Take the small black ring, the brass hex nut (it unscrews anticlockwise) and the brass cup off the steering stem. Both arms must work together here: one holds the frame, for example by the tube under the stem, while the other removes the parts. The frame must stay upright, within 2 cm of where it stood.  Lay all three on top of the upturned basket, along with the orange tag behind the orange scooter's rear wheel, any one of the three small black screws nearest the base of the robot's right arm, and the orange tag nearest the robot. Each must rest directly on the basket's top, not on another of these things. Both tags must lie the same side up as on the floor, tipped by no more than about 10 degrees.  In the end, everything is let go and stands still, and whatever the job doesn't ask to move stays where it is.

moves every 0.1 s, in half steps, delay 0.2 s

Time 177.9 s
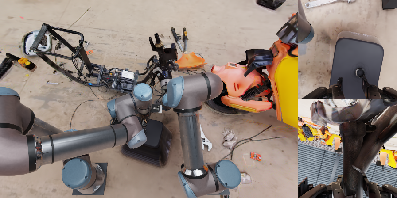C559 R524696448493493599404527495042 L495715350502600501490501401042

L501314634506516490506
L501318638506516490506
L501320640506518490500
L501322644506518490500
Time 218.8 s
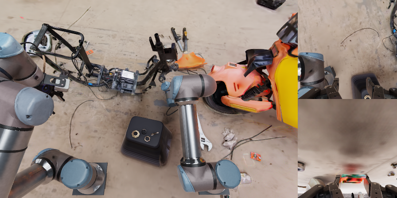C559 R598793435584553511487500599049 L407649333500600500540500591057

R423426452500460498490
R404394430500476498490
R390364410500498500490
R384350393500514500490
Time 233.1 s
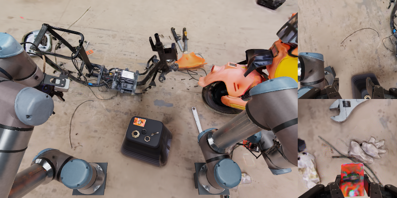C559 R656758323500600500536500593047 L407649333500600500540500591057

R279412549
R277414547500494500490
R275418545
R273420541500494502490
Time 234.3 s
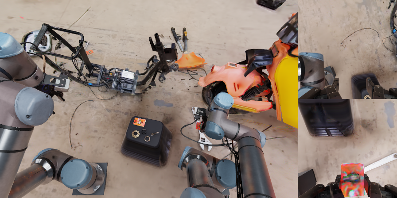C559 R573727342500600500530500596047 L407649333500600500540500591057

R259474525500492500490
R259496527500494500490
R259514527500494500490
R277538525
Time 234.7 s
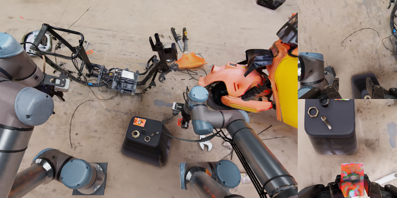C559 R544722345500600500526500596047 L407649333500600500540500591057

R295558524500496500490
R336578518
R372592513
R416594508
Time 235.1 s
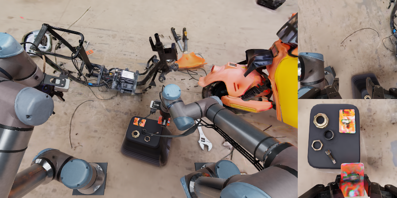C559 R518727349500600499525501597047 L407649333500600500540500591057

R448590505
R472578501
R486568500
R494550496
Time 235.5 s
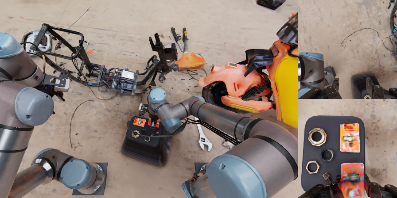C559 R508738350500600500524500597047 L407649333500600500540500591057

R498532496
R500518496
R502510496
R502506496
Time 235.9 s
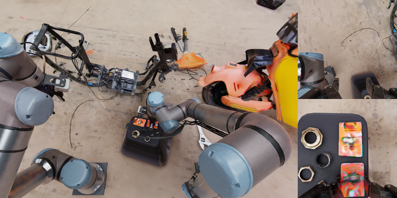C559 R507743350500600500524500597047 L407649333500600500540500591057

R502504496
hold
hold
hold
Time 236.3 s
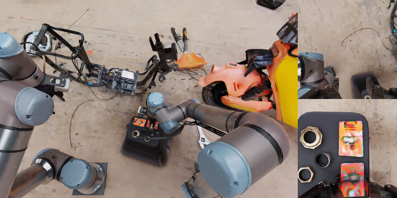C559 R508744350500600500524500597047 L407649333500600500540500591057

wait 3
R498498502500498500514
R498498502500498500512
R500498502500498500512
R500496502500500500512
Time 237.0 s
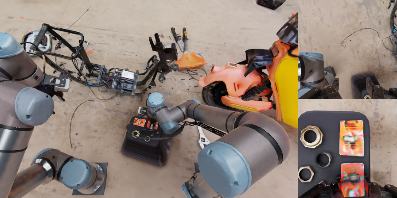C559 R508744350500600499524501597047 L407649333500600500540500591057

R500478502500500500512
R500458502
R504430504
R508408504
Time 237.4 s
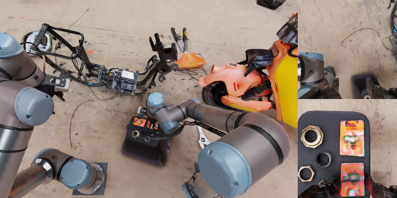C559 R508743350500600499523501597059 L407649333500600500540500591057

R530392513
R552382521
R587384534
R617386545
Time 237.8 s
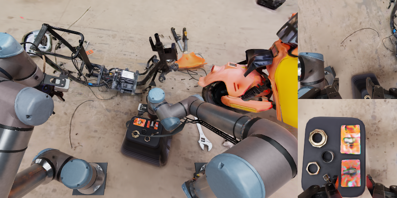C559 R509732351500600499523501597059 L407649333500600500540500591057

R643402555
R659416561
R655434559
R645448555
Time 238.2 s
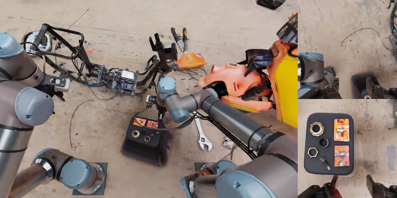C559 R524719357500600499523501597059 L407649333500600500540500591057

R619462545
R595472534
R564482523
R540488515
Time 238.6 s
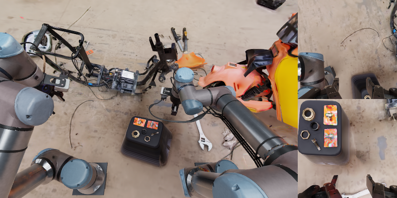C559 R540713363500600499523501597059 L407649333500600500540500591057

R522494508
R510496504
R504498502
hold
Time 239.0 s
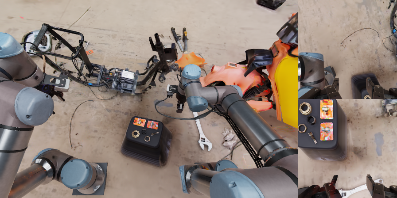C559 R545712365500600499523501597059 L407649333500600500540500591057

hold
hold
hold
hold
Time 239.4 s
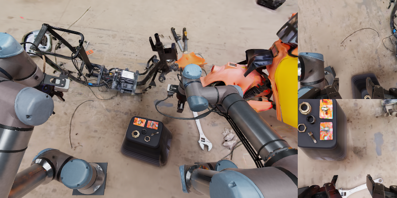C559 R545711365500600499524501597059 L407649333500600500540500591057

hold
hold
hold
hold
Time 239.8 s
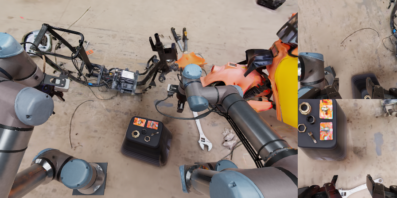C559 R545711365500600499524501597059 L407649333500600500540500591057

hold
hold
hold
hold
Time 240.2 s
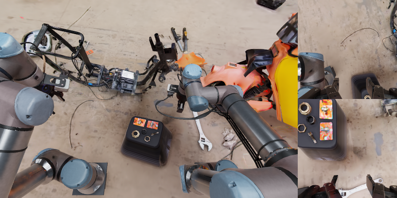C559 R545711365500600499524501597059 L407649333500600500540500591057

done
